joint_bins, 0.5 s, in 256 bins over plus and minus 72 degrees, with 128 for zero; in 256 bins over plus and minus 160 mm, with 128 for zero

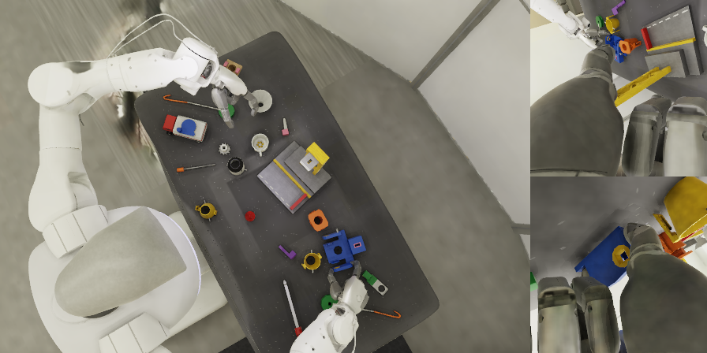R joints 72 -53 -14 58 -70 -9 15, 551 -315 21, 12 49 -86, -98 21 -1, 60, tips -54 -63 199, -53 -135 198, -23 -77 97, -4 -81 91, 15 -88 82. L joints 107 -66 -10 86 -34 42 -25, 483 245 292, -27 -63 -73, 87 16 -46, 71, tips -53 59 200, -53 144 199, -21 75 100, -1 76 94, 18 83 84. Camera 385 -87 1322, 8 14 -99, 87 -50 0

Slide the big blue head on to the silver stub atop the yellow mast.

135 122 128 138 126 134 124 44 128 128 128 128 128 128 128 128 128 128 128 128 128 128 128 128 128 128 128 128 128 128 181 128 128 128 128 128 128 128 128 128 128 128 128 128 128 128
